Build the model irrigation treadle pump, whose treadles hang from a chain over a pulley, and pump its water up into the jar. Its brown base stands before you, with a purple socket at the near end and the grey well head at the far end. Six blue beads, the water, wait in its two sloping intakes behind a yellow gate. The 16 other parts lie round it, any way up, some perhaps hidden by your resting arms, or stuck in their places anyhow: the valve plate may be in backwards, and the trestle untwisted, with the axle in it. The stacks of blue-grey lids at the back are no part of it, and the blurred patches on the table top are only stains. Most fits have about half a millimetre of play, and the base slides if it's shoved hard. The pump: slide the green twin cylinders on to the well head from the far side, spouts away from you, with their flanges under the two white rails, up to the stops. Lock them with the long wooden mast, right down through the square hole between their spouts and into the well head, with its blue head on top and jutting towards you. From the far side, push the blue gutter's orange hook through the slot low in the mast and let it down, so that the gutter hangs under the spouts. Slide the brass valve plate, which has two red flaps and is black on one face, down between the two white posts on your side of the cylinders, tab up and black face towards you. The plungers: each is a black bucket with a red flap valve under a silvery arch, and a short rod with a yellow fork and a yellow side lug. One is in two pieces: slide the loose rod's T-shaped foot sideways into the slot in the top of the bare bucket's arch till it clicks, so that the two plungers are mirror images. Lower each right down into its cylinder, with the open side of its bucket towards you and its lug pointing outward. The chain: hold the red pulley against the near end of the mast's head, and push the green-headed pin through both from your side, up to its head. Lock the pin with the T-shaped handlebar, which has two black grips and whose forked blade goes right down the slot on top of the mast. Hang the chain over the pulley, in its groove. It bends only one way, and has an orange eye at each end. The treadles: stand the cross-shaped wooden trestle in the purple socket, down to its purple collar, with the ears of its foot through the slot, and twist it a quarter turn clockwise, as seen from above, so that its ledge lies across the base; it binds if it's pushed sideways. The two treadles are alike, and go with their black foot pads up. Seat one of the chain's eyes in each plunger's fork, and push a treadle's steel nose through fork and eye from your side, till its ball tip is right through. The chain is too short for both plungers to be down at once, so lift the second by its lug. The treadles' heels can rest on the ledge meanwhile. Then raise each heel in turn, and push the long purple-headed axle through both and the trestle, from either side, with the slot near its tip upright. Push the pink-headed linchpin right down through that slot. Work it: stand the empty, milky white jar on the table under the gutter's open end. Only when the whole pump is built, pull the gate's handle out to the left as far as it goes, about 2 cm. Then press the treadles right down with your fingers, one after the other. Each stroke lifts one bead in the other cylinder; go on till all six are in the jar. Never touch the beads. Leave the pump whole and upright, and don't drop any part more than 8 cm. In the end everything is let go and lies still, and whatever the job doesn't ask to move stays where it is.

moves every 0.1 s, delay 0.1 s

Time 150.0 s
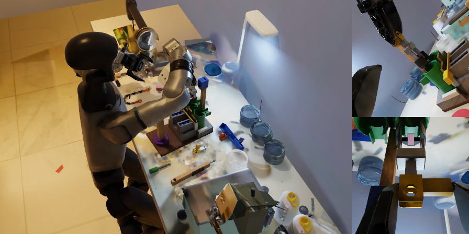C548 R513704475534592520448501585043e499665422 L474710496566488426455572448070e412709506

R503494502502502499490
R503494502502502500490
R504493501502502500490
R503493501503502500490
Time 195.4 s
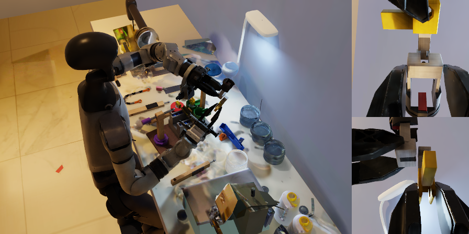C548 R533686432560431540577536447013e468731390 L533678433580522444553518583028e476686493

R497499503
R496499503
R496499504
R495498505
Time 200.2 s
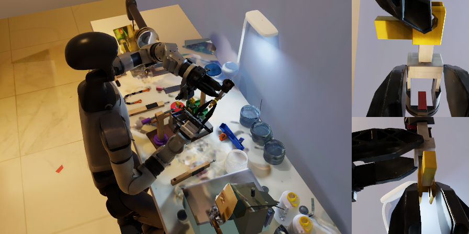C548 R529685434563432537574539446013e466732391 L532678433580522444553518583028e476686493

R493496506499497497490
R494496506499497496490
R494496506499497496490
R494496505499497496490
R493496505499497497490
R495497504500498497490 L501500501500500500518
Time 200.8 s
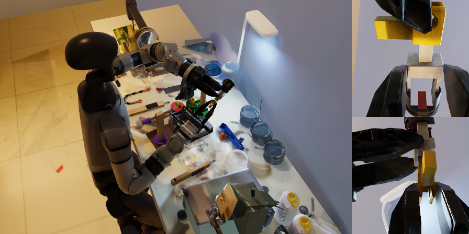C548 R529685434563432537574539445013e466732391 L532678433580522444553518583028e476686493

R497498503500499498490 L501500501500500500518
R499499501 L495499504500500500514
R503501497500501501490 L488498506
R503502497 L484498505
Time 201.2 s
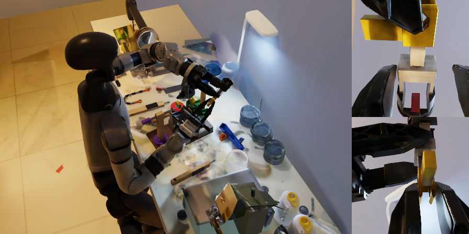C548 R528684435561431539576537447013e466732392 L533677435581522446551518584044e476686494

R503501497 L488499500501503501500
R502501498 L489500500
R501501499 L490500501
L489499501
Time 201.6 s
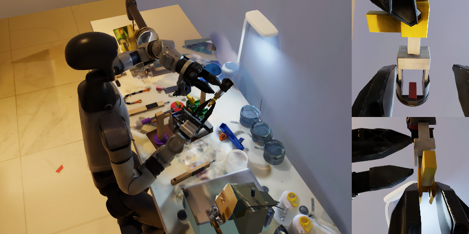C548 R528684435561431538576537447013e466732391 L530676437581522446551518584045e474686496

L490500499
R501501499 L490500499
L491501500
L491501501
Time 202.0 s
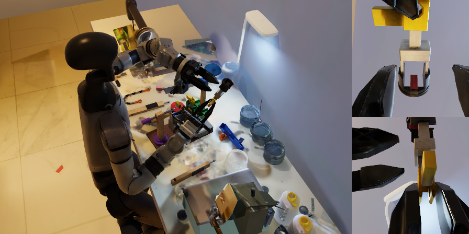C548 R528684435561431538576537447013e466732391 L528675438581522446551518584045e473686498

L492501499
L494501498
L495502497
L496502497
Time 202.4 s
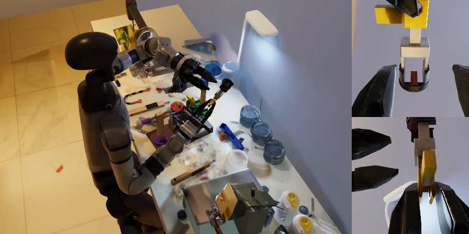C548 R528684434561431538576538447013e466731391 L527675439581522446551518584045e472686498

L496502497
L496503497
L496503497
L496502497
L497502497
L497502497
L497502497
L496502497
L496502497
L497502498
L497502498
L497501498
L497501498
L497502498
L498501498
L498501498
L498501499
L497501498
L497501498
L498501498
L498501498
L498501498
R500499498497501500490 L491496505497500501500
R499498495493502501490 L485491511494499502500
R498497493488502501490 L478486517489498505500
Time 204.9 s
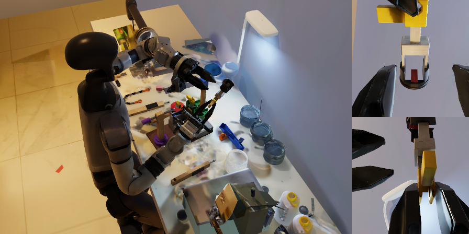C548 R528685434562432539575537445013e466731390 L525675440581522446551520584045e471686500

R497497493484502500490 L475483518485497507500
R497499492481503499490 L474487518483497510500
R497501492480505499490 L475491516482496511500
R497503491480506499490 L479498513482495513500
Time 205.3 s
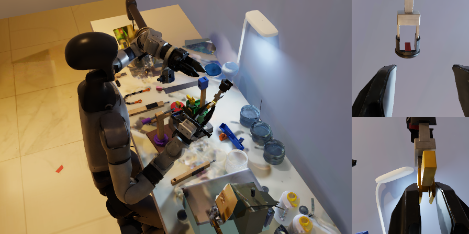C548 R527685431563442551573523436013e465727380 L518670448583520447543538582045e466687505

R496504491480506498490 L482503509483495514500
R496505491479507496490 L487510505484495516494
R497506490479508495490 L490515503485495517494
R497507490480509494490 L493522498486496518500
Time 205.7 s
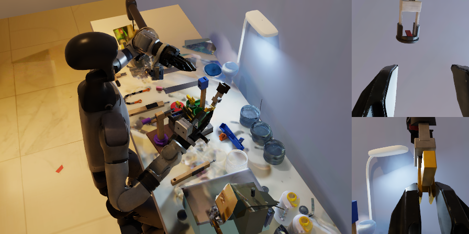C548 R526688429566455560569504428013e462721371 L512671451583523449529561574041e463691507

R497508490480509493490 L495527494486496519500
R497508491480509492490 L497532489487496519500
R497509491480509491490 L499537486489496520500
R497509492480509490490 L500538483491497519500
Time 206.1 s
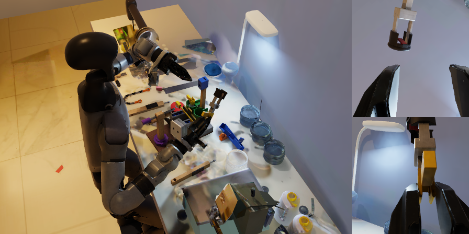C548 R525693426569466564562481424013e459716366 L511680449579533449509577563039e464696506

R497509493480509489490 L502538483492497518500
R496508495481509488490 L503534483494497515500
R495509496481509487490 L504531483496498512500
R494509498482508485490 L503519489498499507500
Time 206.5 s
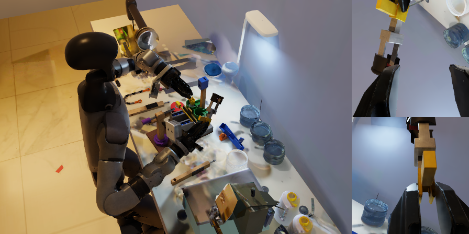C548 R523697424571472564551457425013e455713364 L511692443573543447490583554039e467702502

R493509501482507485490 L501511496500499503500
R492509504483507484490 L501504500
R491509506483507484490 L500503499
R491508509486505485490 L499502499
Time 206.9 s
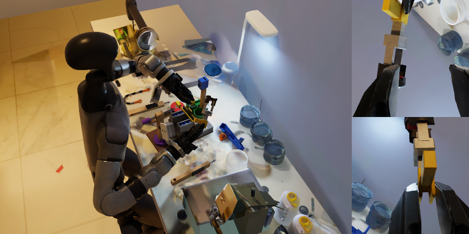C548 R520700425572473564535434434013e453713364 L512695441572546448486583553039e468703500

R492506509490504487490 L499502499e499496503
R493505507493503490490 L499502499e499496503
R496504504495503494490 L498502498
R498503503496502496490 L498502496
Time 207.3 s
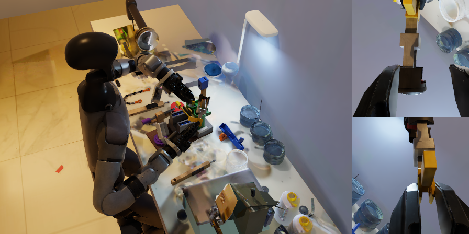C548 R517702428570470566523422441013e453715365 L512695442573546449486583553039e467702501

R498502503497502496490 L498501497
R498501504498501496490 L498501498
R498501503498501496490 L498501498
R498502503498501496490 L498501498
